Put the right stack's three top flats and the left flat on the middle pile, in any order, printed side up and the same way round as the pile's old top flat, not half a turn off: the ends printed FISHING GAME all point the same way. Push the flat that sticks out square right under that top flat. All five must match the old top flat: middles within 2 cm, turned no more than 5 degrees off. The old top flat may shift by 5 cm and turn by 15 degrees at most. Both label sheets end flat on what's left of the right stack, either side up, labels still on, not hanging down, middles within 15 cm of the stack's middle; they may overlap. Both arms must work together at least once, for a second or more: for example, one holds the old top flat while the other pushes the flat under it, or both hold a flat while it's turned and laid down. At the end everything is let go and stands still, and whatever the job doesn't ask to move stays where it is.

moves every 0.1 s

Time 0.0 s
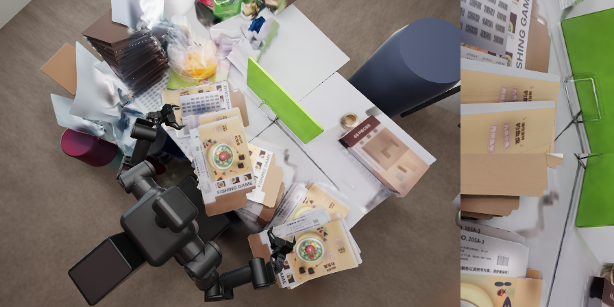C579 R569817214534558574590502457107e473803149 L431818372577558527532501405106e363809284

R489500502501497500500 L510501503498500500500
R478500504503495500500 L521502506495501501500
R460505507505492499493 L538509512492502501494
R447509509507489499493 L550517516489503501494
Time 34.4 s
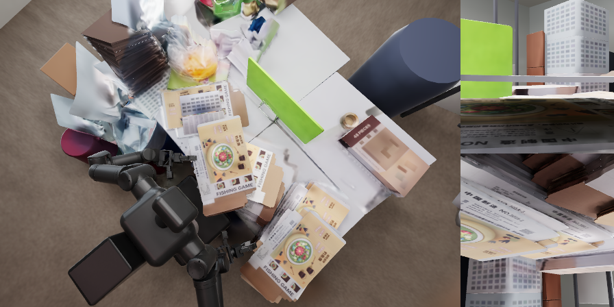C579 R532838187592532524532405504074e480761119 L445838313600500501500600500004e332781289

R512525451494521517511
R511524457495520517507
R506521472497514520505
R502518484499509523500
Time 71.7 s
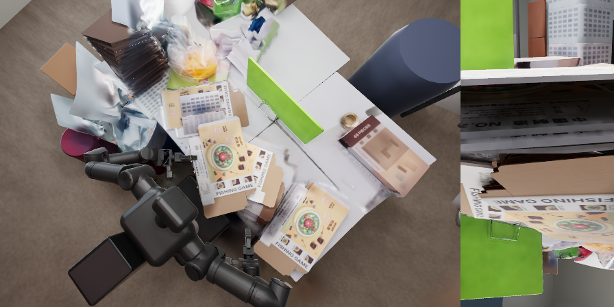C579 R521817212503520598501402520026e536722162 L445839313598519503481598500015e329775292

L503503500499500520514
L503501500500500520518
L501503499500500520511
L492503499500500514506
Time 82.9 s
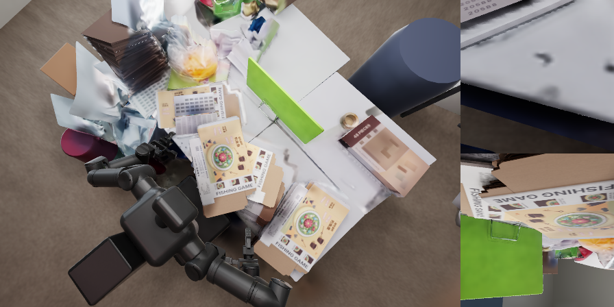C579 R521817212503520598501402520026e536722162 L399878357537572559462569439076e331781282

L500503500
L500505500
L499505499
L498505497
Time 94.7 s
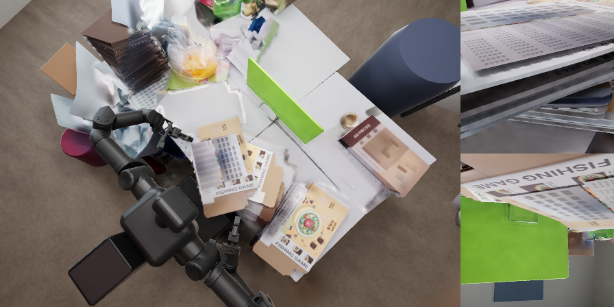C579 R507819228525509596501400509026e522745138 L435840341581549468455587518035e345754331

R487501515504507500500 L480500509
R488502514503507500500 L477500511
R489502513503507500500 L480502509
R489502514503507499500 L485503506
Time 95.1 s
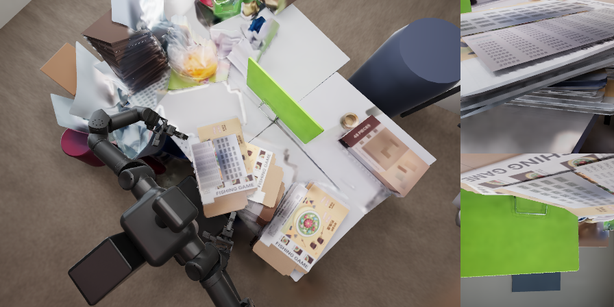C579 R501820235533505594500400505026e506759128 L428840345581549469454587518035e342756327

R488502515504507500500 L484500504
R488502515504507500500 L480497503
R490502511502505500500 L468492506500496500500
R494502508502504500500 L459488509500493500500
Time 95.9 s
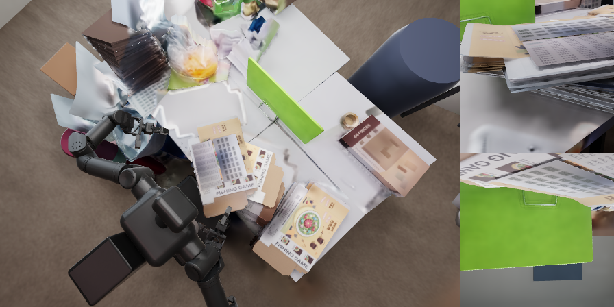C579 R496821240542500591500400500026e490772125 L399830353590544498456590502035e326759301

L462490510500481498500e488504459
L473493508500486499500
L487497504500493500500
L495502500
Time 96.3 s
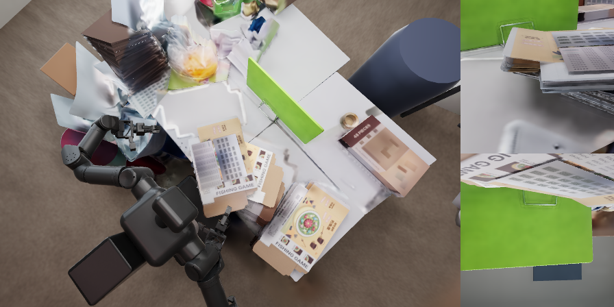C579 R496821240542500591500400500026e490772125 L390827355590542513459591494035e323760290

L499502500
L499502499
L499502499
L499502499
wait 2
R495502511498498500500
R490503522496496501500
R482503540494493501500
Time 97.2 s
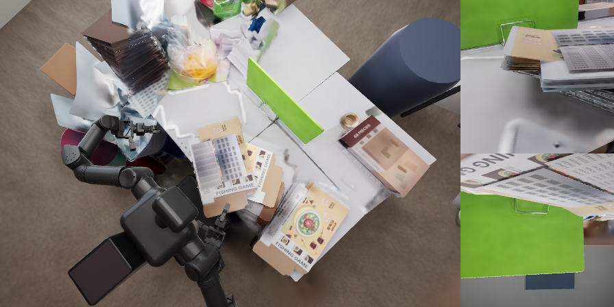C579 R493823247538506592501400506026e488777127 L390827355590542513458591494035e323760290

R475503553492491501500
R474501559493491502500
R474502559493491502500
R474502559492490502500
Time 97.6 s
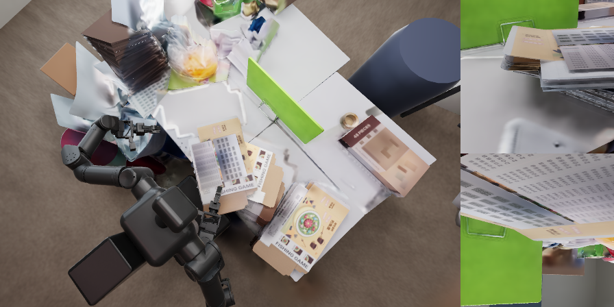C579 R481826270524521595502402521026e482792138 L390827355590542513458591494035e323760290

R474502560492490502500
R475501560493490501500e486539549
R474502560492490501500e487536554
R476502560492491501500
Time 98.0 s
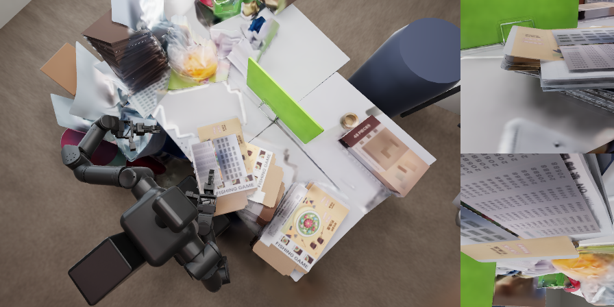C579 R469829294509535593501406535026e477808158 L390827355590542513458591494035e323760290

R475501561493491501500
R475503558492491501500
R475504556491490501500
R482510545491491500500
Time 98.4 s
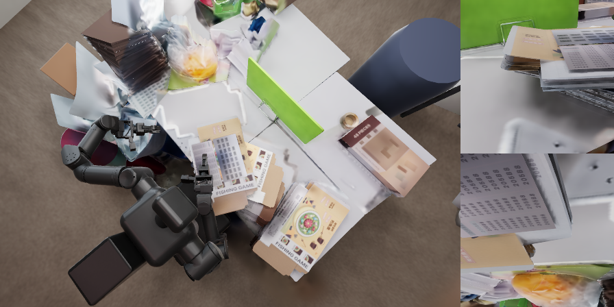C579 R458832317496548588497412548026e476815183 L390827355590542513458591494035e323760290

R489515535490493499500
R495516521491496499500e516498534
R498511513494497500500e519496523
R499507506497498499500
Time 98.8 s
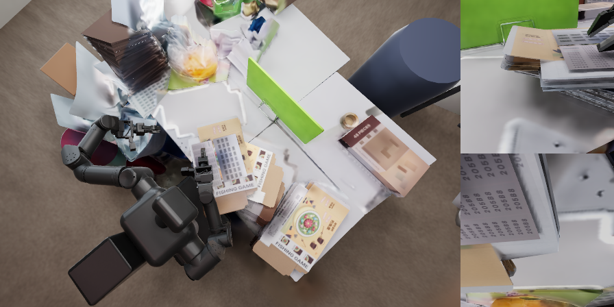C579 R456838325491558581494418557026e480815196 L390827355590542513458591494035e323760290

R500501502
hold
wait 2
R500502500
R500504500
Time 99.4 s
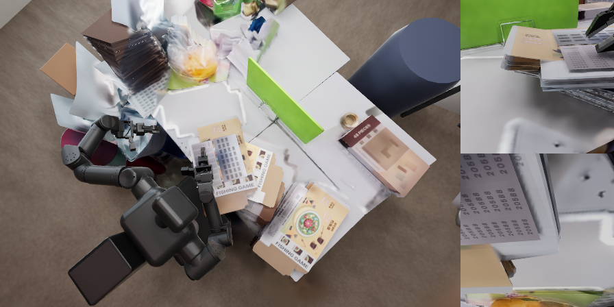C579 R456838325491558581494418557026e481815197 L390827355590542513458591494035e323760290

R500505500
R500506499e511498502
R500506499e514497502
R501505500
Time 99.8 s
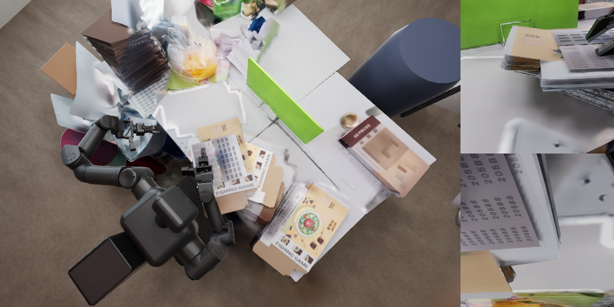C579 R456840325491558581494418557026e484814198 L390827355590542513458591494035e323760290

R500505500
R500507499
R500500500
R500500500500500500500
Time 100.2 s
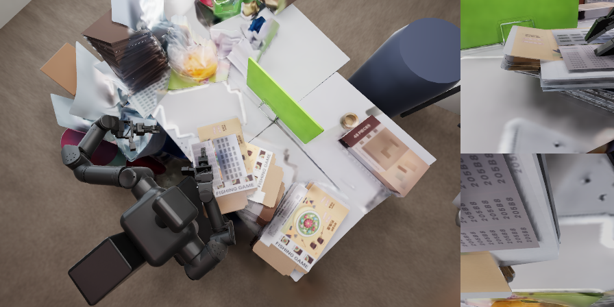C579 R456840326491557582494418557025e484814198 L390827355590542513458591494035e323760290

hold
hold
R500504499
R500506499
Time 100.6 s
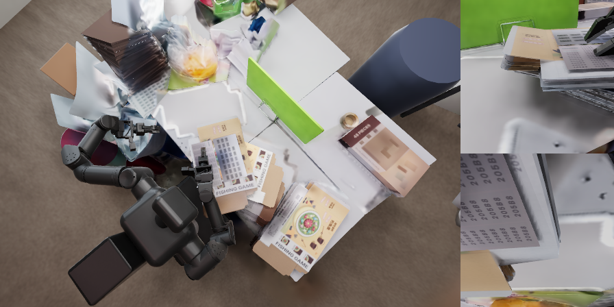C579 R456840326491556582494417556025e484814198 L390827355590542513458591494035e323760290

R500505499
R500505498
R504505488e513498491
R507504478e518497482
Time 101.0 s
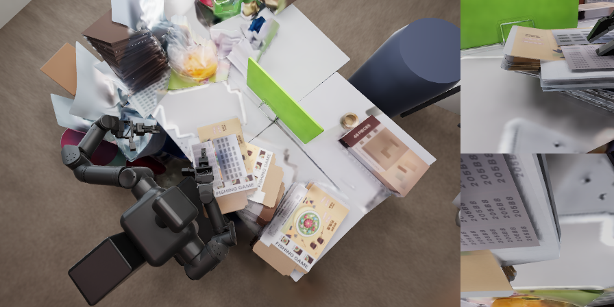C579 R457840324491556582494417555025e486813195 L390827355590542513458591494035e323760290

R511504465
R513505457
R513505454
R514505454
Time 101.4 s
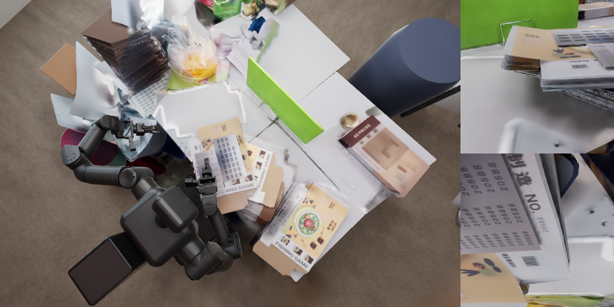C579 R462840307491556583493417555024e493811180 L390827355590542513458591494035e323760290

R514505454
R515505454
R515505454
R514505453
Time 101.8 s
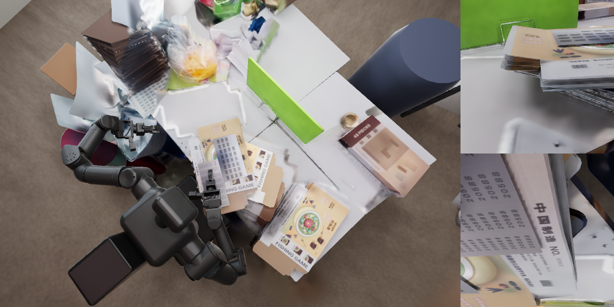C579 R468840290491555583493417555024e499803163 L390827355590542513458591494035e323760290

R514505453
R514505453
R509505471
R503505489
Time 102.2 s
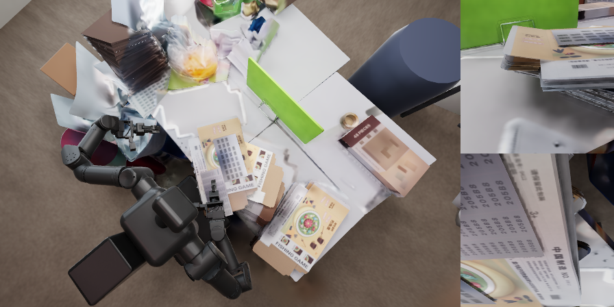C579 R472840277491556583493417555024e503794150 L390827355590542513458591494035e323760290

R500505497
R500505497
R500505497
R500505497
R500505497
R500505497
R501505493
R501505490
R500505484
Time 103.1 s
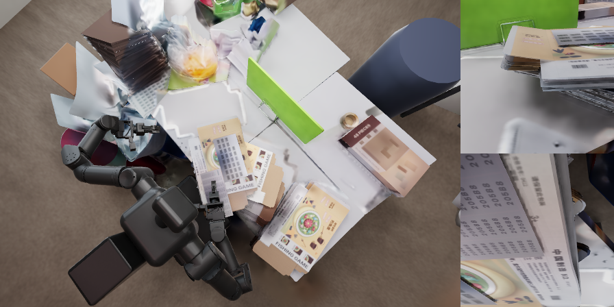C579 R472840275491555583493417555024e504793149 L390827355590542513458591494035e323760290

R500505480
R500506482
R500506485
R500505490
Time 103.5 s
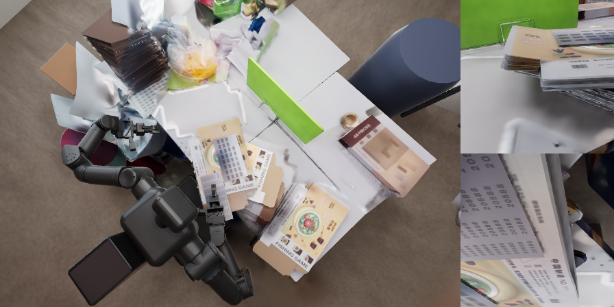C579 R472840269491555583493417555024e505789145 L390827355590542513458591494035e323760290

R500505494
R500505496
R500505497
R500505497
R500505497
R500505497
R500505497
R501498495499500500500
R502492494501500500500
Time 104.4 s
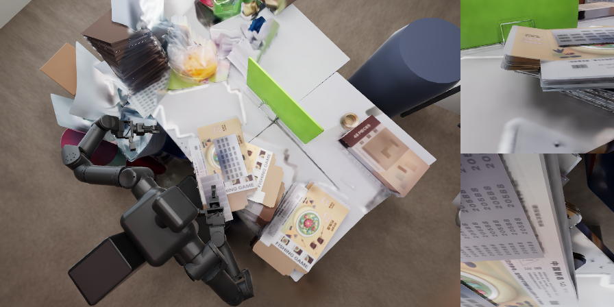C579 R472840268491556583493417555024e506786143 L390827355590542513458591494035e323760290

R505489478504500501500
R509489462507500501500
R511495449507500501500
R511498444507500501500
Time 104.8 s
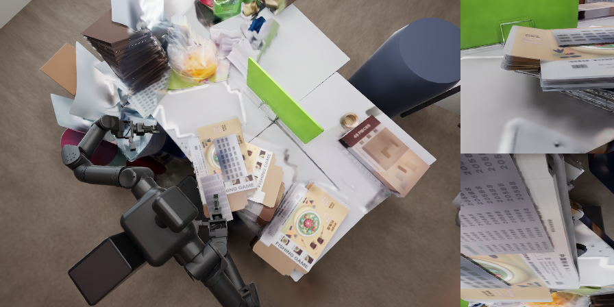C579 R477835253491545589495411544025e512769136 L390827355590542513458591494035e323760290

R511500442507500501505
R511501441507500501505
R512502441506500501505
R511502441506499501500
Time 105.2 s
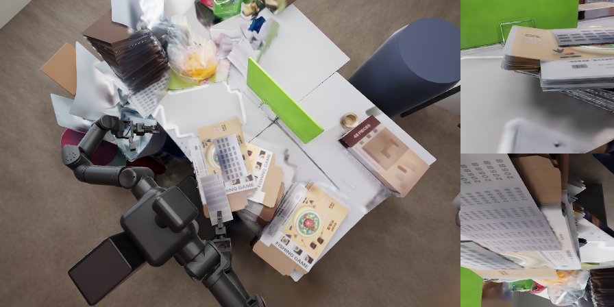C579 R482833230490532594496405532030e517750134 L390827355590542513458591494035e323760290

R511505446508499501500
R511508450508500501500
R506519468511500502505
R502528484514500502505
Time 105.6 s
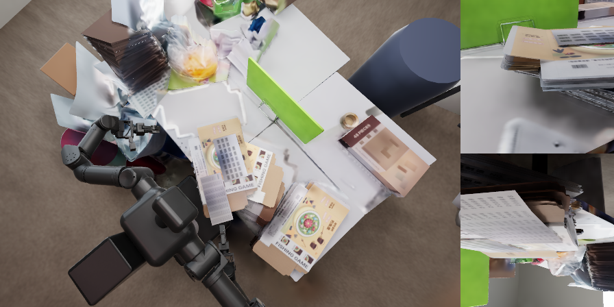C579 R485837214489515598499401515034e516750133 L390827355590542513458591494035e323760290

R502526496513500501505
R503521500510500500500
R503511502505500500500
R502504501
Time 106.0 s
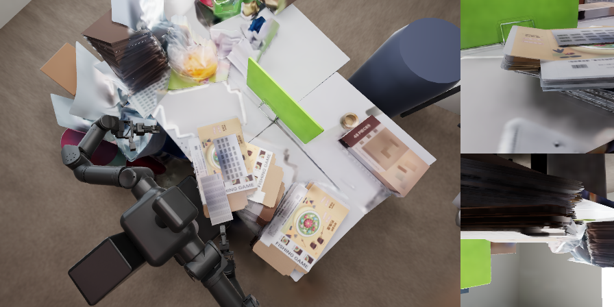C579 R485844213489504599500400504037e511763132 L390827355590542513458591494035e323760290

hold
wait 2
R501499506
R500499511
R499498521502501500490
